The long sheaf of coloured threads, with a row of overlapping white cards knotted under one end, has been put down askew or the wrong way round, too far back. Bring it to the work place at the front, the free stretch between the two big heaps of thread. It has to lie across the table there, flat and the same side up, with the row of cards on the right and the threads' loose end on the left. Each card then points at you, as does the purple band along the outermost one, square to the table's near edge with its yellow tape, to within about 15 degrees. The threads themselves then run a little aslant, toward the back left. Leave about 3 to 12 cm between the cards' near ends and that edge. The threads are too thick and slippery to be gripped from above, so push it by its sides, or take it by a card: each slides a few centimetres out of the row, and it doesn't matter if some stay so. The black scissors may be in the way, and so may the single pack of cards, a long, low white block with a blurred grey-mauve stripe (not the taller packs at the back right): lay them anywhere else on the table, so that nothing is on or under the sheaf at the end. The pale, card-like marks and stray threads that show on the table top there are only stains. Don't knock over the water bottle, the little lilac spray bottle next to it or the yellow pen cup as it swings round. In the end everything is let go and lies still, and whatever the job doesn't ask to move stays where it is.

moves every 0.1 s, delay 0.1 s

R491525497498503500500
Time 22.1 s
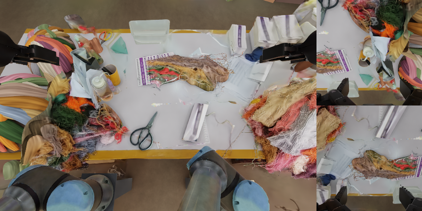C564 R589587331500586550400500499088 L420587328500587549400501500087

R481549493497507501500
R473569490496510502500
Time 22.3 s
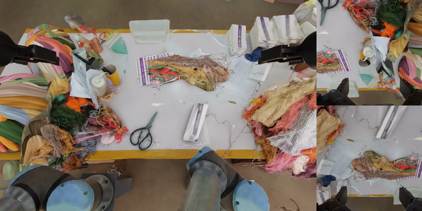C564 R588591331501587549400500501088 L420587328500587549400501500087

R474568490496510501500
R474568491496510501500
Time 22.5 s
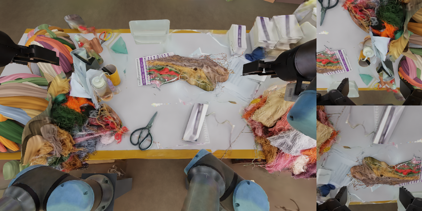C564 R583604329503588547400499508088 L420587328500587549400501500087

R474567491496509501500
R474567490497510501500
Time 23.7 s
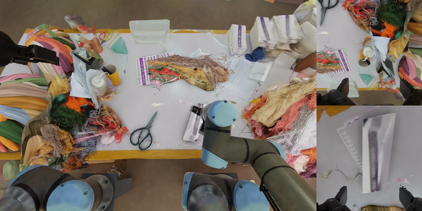C564 R561673321515592535407500538088 L420587328500587549400501500087

R499516498
hold
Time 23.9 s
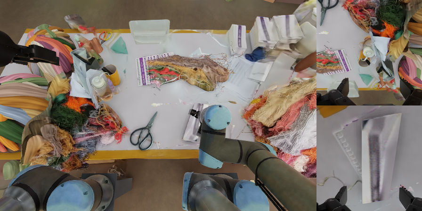C564 R561680321515593535407500538088 L420587328500587549400501500087

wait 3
R495512503
R490524507
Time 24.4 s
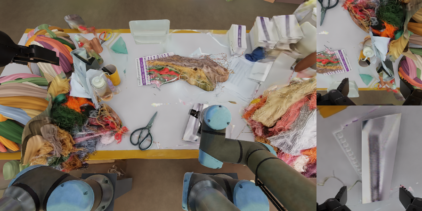C564 R561680321515593535407500538088 L420587328500587549400501500087

R490532506
R494529503
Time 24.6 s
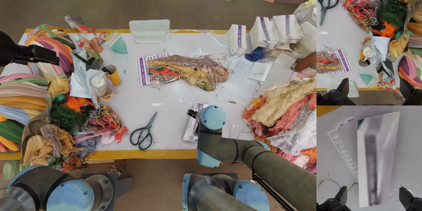C564 R559685322515593535407500538088 L420587328500587549400501500087

R498527500
R499526500
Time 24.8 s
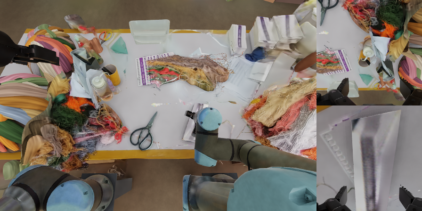C564 R558690323515593535407500538088 L420587328500587549400501500087

R500525500
R500524500
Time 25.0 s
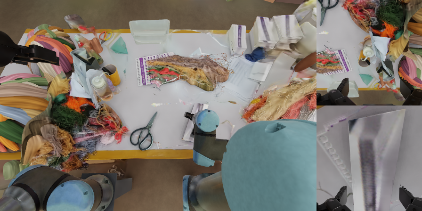C564 R558694323515593535407500538088 L420587328500587549400501500087

R500523499
R500523499
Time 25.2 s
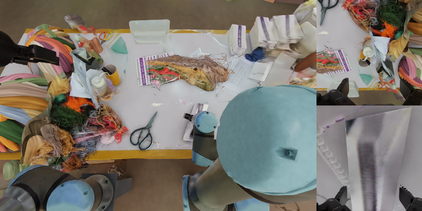C564 R558699323515593535407500538088 L420587328500587549400501500087

R500515499
R500507500
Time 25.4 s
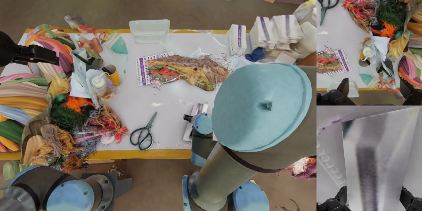C564 R558702323515593535407500538088 L420587328500587549400501500087

hold
hold
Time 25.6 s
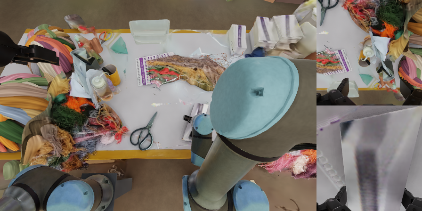C564 R558703323515593535407500538088 L420587328500587549400501500087

R501499501500500501460 L511508506499508503460
R501497501500500501460 L523516512497516507460
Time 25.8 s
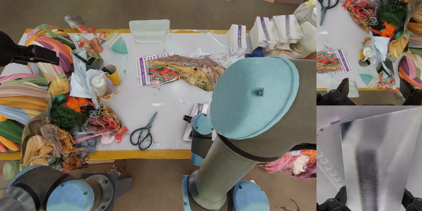C564 R558703323514593535407500538088 L420587328500587549400500500087

R501496501500500501460 L532522518496522509460
R500496500500500500460 L532522518496523509460
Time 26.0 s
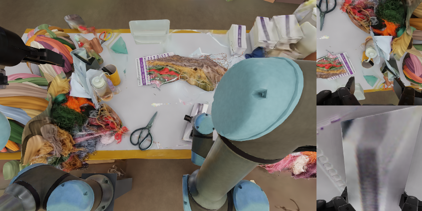C564 R558703323514593535407500538075 L425590330502588547401496512061

R501472500500500500460 L531522518497523509460
R501447500500500500460 L532522517497523508460
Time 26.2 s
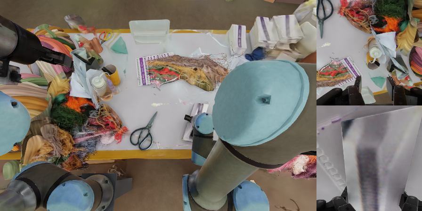C564 R558702322514593534407500538075 L430594334503589545404491526039

R501426503 L531521517498522508468
R501428504 L531522517497523508484
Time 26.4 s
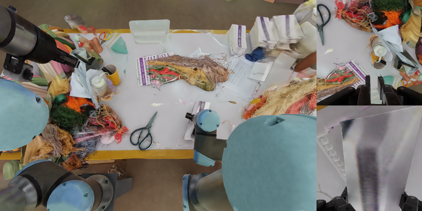C564 R558691322514593534407500538075 L436597337505590543409486540011

R508438522501498500490 L532522517498523508493
R514448540501497500490 L532522518497523507500
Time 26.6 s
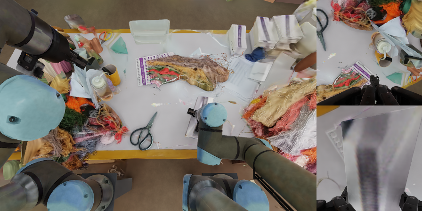C564 R559678323513593534407500537075 L441601340506591540417482552000

R522471562500495500490 L532521518498523506500
R523486570500494500490 L531522518498524507500
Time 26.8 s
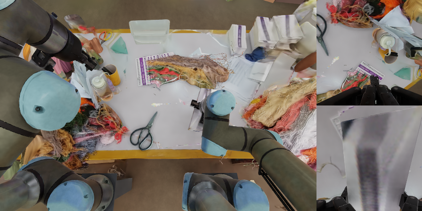C564 R561670331513593535406499535075 L447605343508592538426480564000

R526500575499493500490 L532521517499524506500
R525499575500493500490 L532521517499524506500
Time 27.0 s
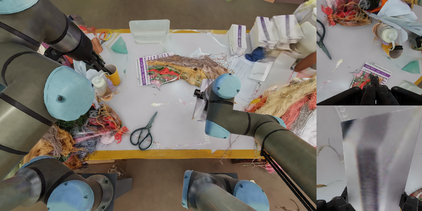C564 R566668344511593535405500531075 L453609346510593536437478575000

R526500575500494500490 L532520517499523505500
R526500575500494500490 L532520518499524505500
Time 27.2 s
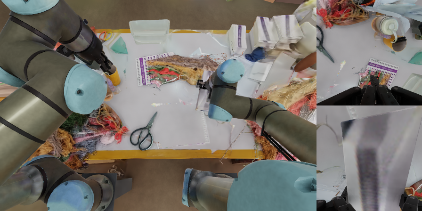C564 R570668358510593535404500527075 L458613349511594533450476583000

R526500575500494500490 L532520518499524505500
R526500575500493500490 L532521518500524505500
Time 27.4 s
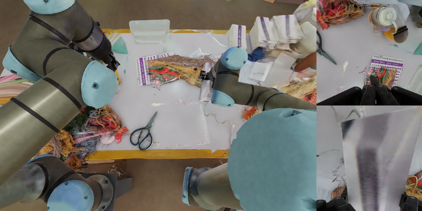C564 R575668371508593535403500524075 L464617352513594531464476590000

R526500575500493501490 L532521517500524505500
R526500575500493500490 L532521517500524504500
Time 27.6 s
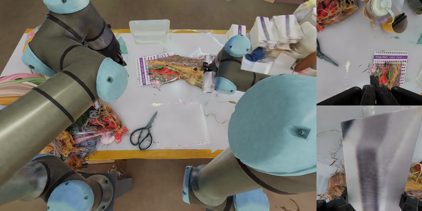C564 R579668385507593536402500519075 L469621356515595529479475594000

R526500574500493500490 L532520518500524504500
R525500574500493500490 L532521518500524503500
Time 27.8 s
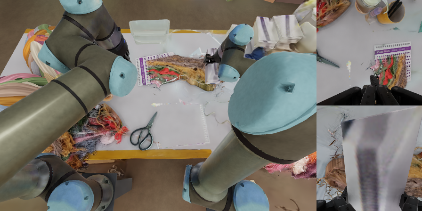C564 R584668399505593536401499515075 L475625359516595526494475597000

R526500575500494500490 L532521518501524503500
R526500575501494500490 L532521517501524503500
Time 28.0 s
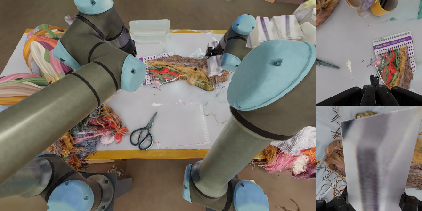C564 R588668412503593536401499510075 L481629362518596524509475596000

R526501575501494500490 L532520517501524503500
R526501574501493500490 L532520517501524502500
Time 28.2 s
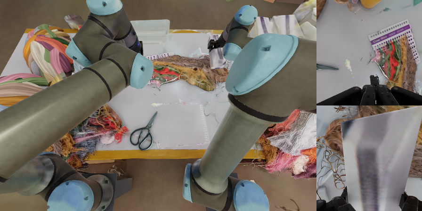C564 R593668426502593537400499507075 L486632365519596521524474594000

R526501574500493500490 L532521518501524502500
R526500574500493500490 L532522517502524502500
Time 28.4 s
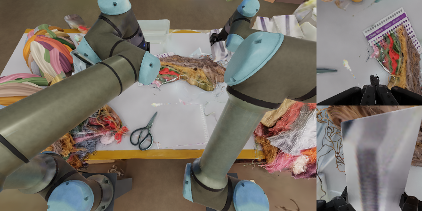C564 R597668439500593537400499502075 L492636368521596519538474589000

R526502574500494500490 L532522518502524502500
R525503573501494500490 L532522517502525501500
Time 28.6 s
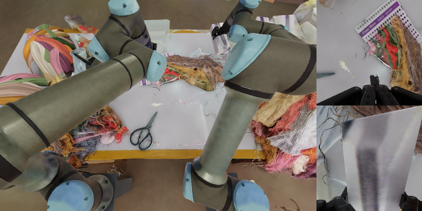C564 R602668453499593537400499498075 L497640371523596517552474582000

R522517564501494500490 L532523517502525500500
R519528555501495500490 L531524516502524500500
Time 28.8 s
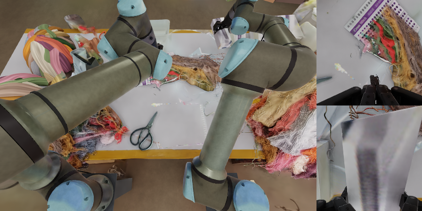C564 R606668466497593537400499494075 L503644375524596514564473572000

R512544533500497500490 L530525516502523500500
R507549518 L530526517502523500500
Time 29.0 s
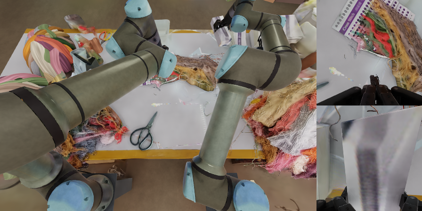C564 R609674475496593538400499491075 L508649377526596511574472561000

R501554504 L527529515503522500500
R501554502 L524531513503520499500
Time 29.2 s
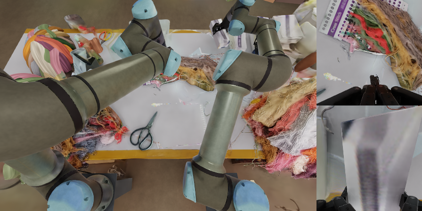C564 R610683477496593537400499491075 L514653381528596509582472550000

R500543500 L517533508502516499500
R500533500 L513534507501513499500
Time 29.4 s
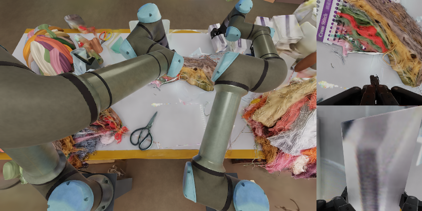C564 R610692478496593538400499491075 L517659383529595507587470539000

R500523500 L507536503501509500500
R500522500 L504537502501507500500
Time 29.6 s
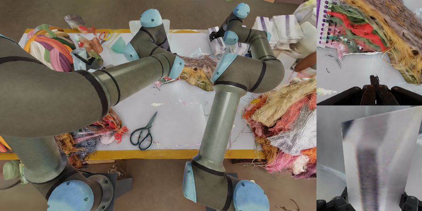C564 R610697478496593537400499491075 L520665384530595506590470532000

R500513500 L501524500501504500500
R500507500 L500511500
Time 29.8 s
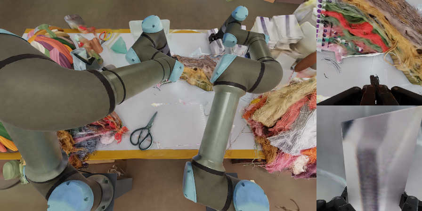C564 R610701478496593537400499491075 L520671384530595505591470528000

hold
hold
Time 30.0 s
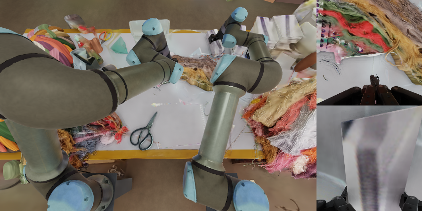C564 R610701478496593537400499491075 L520673384530595505591469527000

hold
hold
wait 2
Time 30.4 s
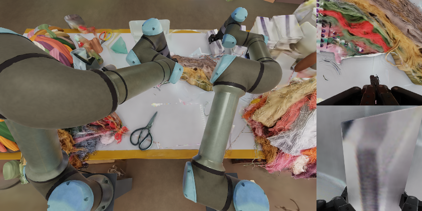C564 R610702477496593537400499491075 L520673384530595505591470527000

hold
hold
R500500500500500500514
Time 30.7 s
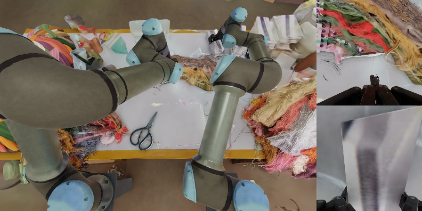C564 R610702478496593537400499491075 L520673384530595505591469527000

R500501500500500500512
R500482500500500500512
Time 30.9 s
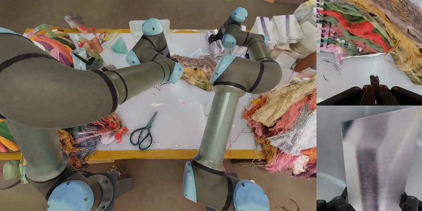C564 R610702478496593537400499491076 L520673384530595505591469527000

R500463500500500500510
R497445497498501501500
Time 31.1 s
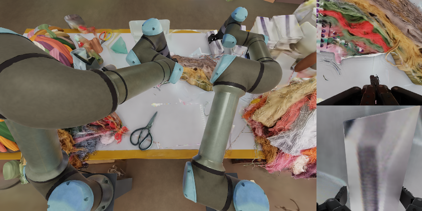C564 R610699478496593537400499491088 L520673384530595505591469527000

R495440495497503501500
R480447482492507502500
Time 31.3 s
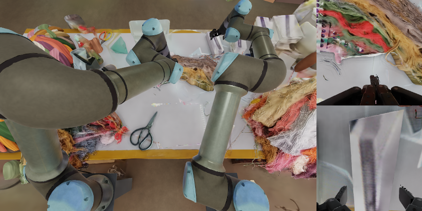C564 R610690477496593536400499491087 L520673384530595505591469527000

R465454472488511502500
R451466463485513502500
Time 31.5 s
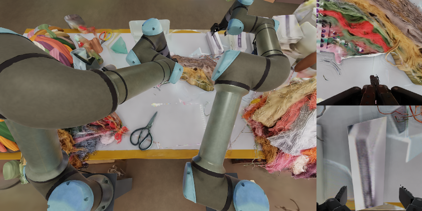C564 R606680474496595531400497496087 L520673384530595505591469527000

R448473461486514501500
R446478460486513501500
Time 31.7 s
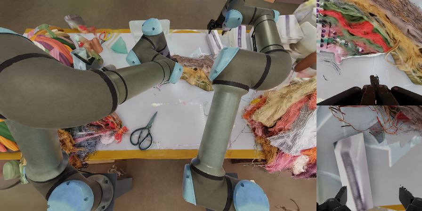C564 R598675467497597523400496505087 L520673384530595505591469527000

R445478460486513501500
R445478460486513500500
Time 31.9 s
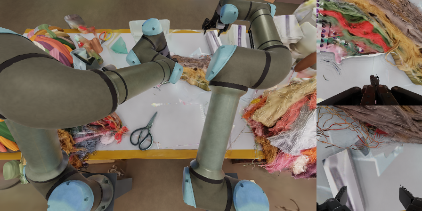C564 R588671460498599514401496514087 L520673384530595505591469527000

R445476461486514499500
R465484474491509499500
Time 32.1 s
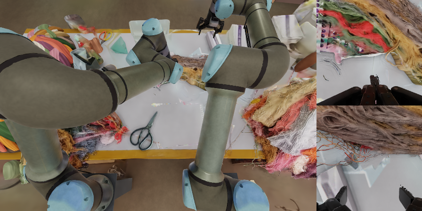C564 R578667453499600505403498523087 L520673384530595505591469527000

R485492489496504500500
R500498499
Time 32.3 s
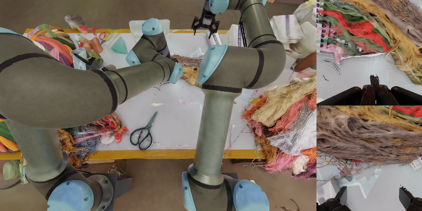C564 R572665448500600500404500528087 L520673384530595505591469527000

hold
hold
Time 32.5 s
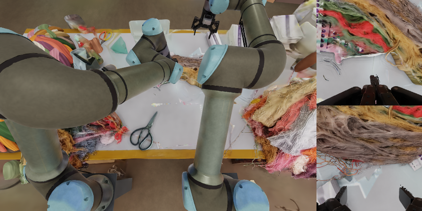C564 R572665448500600500404500528087 L520673384530595505591469527000

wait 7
R501523499500500500460 L512516503499499502500
R503545499500500500460 L523532507499499503500
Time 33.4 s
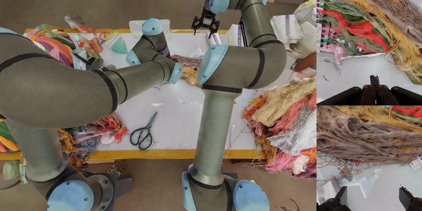C564 R572665448500600500404500528087 L520673384530595505591470527000

R504563498500500499460 L531545509499499504500
R504565498500500499460 L530545509499499504500
